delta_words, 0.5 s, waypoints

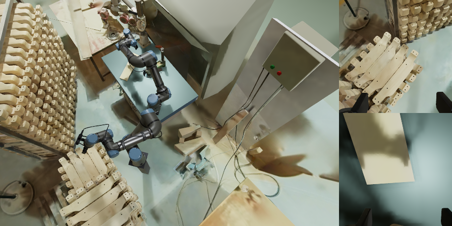R -436 1994 1723, 5 99 14, -84 -4 55, 88. L -689 1689 436, -48 87 8, 25 4 97, 88. Camera 2233, 0 92 40, 100 0 0

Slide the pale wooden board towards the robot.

R right 35 down 32 away 25 tipnear 2 ccw 3 tipright 1
